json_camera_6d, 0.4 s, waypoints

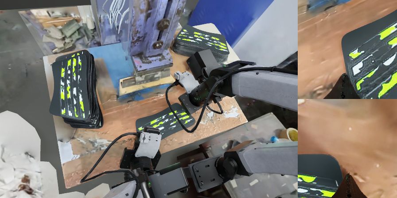R 130 24 631, -22 30 93, 82 -45 34, 0. L -37 127 558, -17 -48 86, 94 19 29, 0. Camera 574, 14 -41 -90
{"right": {"position": [0.130, 0.024, 0.631], "rotation": [-0.520, -0.840, 0.152, 0.825, -0.448, 0.345], "gripper": 0.000}, "left": {"position": [-0.037, 0.127, 0.558], "rotation": [0.307, -0.856, -0.415, 0.936, 0.194, 0.292], "gripper": 0.000}}

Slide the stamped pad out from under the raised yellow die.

{"right": {"position": [0.135, 0.039, 0.627], "rotation": [-0.588, -0.797, 0.140, 0.781, -0.514, 0.354], "gripper": 0.000}, "left": {"position": [-0.016, 0.150, 0.553], "rotation": [0.212, -0.877, -0.431, 0.955, 0.092, 0.283], "gripper": 0.000}}
